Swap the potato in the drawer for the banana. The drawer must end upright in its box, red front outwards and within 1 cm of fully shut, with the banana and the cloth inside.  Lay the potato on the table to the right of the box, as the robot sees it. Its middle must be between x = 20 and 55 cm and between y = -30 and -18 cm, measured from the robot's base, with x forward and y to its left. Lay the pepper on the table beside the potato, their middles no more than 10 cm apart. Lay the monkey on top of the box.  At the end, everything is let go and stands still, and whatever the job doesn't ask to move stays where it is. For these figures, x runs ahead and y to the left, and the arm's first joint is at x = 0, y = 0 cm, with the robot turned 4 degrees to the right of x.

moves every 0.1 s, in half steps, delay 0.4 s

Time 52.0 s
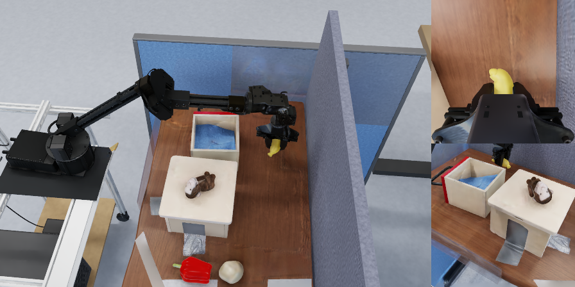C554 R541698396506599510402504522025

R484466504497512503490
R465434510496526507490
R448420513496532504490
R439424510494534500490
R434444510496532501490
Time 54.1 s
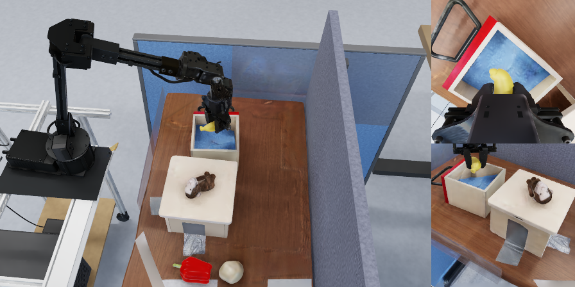C554 R503684399501600501439500579025

R497522503
R497520503
R497518503
R497520503
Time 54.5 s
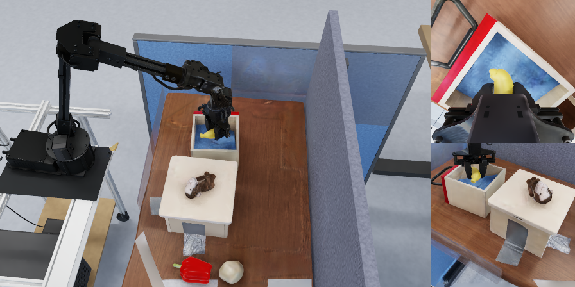C554 R503691399500600501439500579025

R497516503
R499512504
R499508504
R499506501497498500514
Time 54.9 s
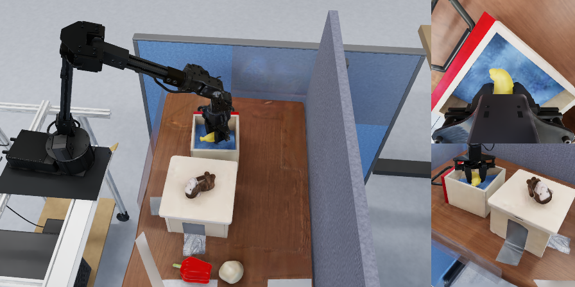C554 R503694399500600501439500579025

R499504501497498500511
R499504504500500500508
R499504504
R497504503
